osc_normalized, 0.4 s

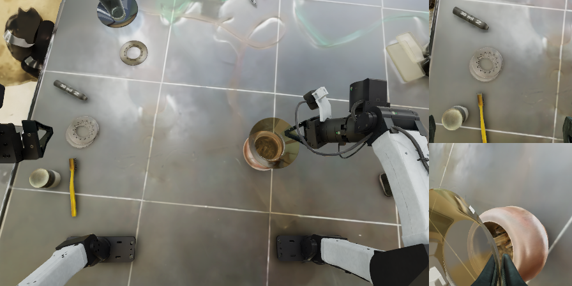R 314 -221 169, 15 68 -72, 38 -71 -59, 5. L 272 360 317, 49 2 -87, 1 -100 -1, 98. Camera 146 -4 772, 22 -3 -97, 0 -100 3

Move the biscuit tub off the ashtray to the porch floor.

[0.572, 0.086, -0.208, -0.003, -0.005, 0.001, 1.00, 0.000, 0.000, 0.000, 0.000, 0.000, 0.000, -1.00]
